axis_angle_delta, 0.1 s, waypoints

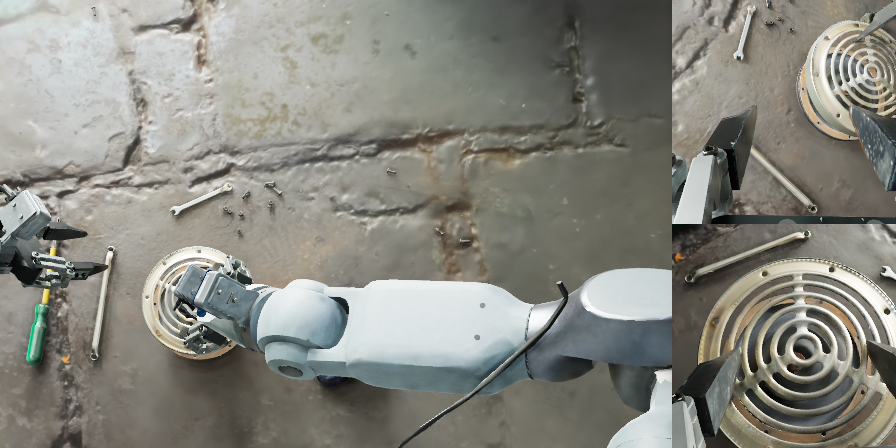R 316 197 103, 20 53 -83, 94 -35 1, 82. L 357 327 170, 21 -61 -76, -72 -63 30, 60. Camera 136 -5 1332, 24 2 -97, 8 -100 0

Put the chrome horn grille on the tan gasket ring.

right position: -0.4 0.0 -1.0; rotation: 0.71 -0.70 0.12 0.2; gripper: 7.0
left position: 0.0 0.1 0.0; rotation: 0.23 0.47 0.85 0.3; gripper: 6.0
